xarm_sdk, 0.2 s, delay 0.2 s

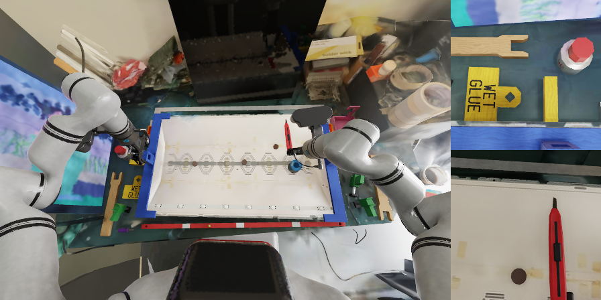R 376 -217 105, 28 0 -96, 8 -100 2, 37. L 357 320 158, 0 15 -99, 100 0 0, 55. Camera 146 -4 750, 35 6 -94, 2 -100 -6
right.set_servo_cartesian([375.7, -217.0, 105.4, 178.6, -16.1, 5.1])
right.set_gripper_position(474)
left.set_servo_cartesian([356.6, 320.3, 158.4, -179.7, -8.9, 90.0])
left.set_gripper_position(717)

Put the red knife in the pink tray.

right.set_servo_cartesian([423.4, -212.8, 66.3, 178.6, -16.3, 5.1])
right.set_gripper_position(465)
left.set_servo_cartesian([356.5, 320.5, 158.5, -179.7, -8.9, 90.0])
left.set_gripper_position(722)
